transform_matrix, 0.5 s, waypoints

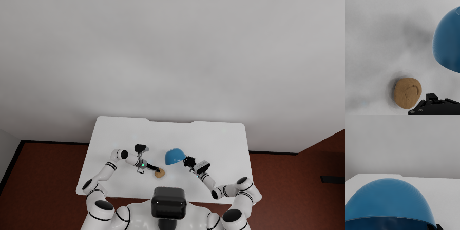R 381 -78 97, 70 57 -43, 53 -82 -24, 4. L 280 93 86, -6 -57 -82, -21 -79 57, 0. Camera 9 -13 1320, 49 3 -87, 6 -100 0
right matrix: 0.485 0.526 0.698 0.381 0.059 -0.817 0.574 -0.078 0.872 -0.238 -0.427 0.097; gripper: 0.004
left matrix: 0.976 -0.208 -0.059 0.280 -0.204 -0.794 -0.573 0.093 0.073 0.571 -0.818 0.086; gripper: 0.000

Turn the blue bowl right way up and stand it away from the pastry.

right matrix: 0.718 0.117 0.686 0.357 -0.409 -0.727 0.551 -0.083 0.564 -0.676 -0.474 0.100; gripper: 0.000
left matrix: 0.967 0.253 0.030 0.279 0.218 -0.761 -0.611 0.091 -0.132 0.598 -0.791 0.089
